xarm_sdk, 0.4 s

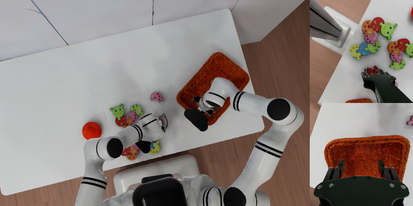R 308 -248 138, 1 0 -100, 84 54 0, 62. L 290 -61 16, 7 -10 -99, 88 48 1, 61. Camera 198 -24 1417, 13 -3 -99, -22 -97 0
right.set_servo_cartesian([307.7, -248.1, 138.2, 179.8, 0.4, 122.8])
right.set_gripper_position(832)
left.set_servo_cartesian([290.0, -61.4, 16.2, 179.6, 7.1, 118.8])
left.set_gripper_position(818)

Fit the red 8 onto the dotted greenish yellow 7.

right.set_servo_cartesian([307.8, -247.9, 138.4, 179.7, 0.4, 122.8])
right.set_gripper_position(850)
left.set_servo_cartesian([290.2, -61.7, 15.2, 179.8, 6.9, 119.0])
left.set_gripper_position(506)
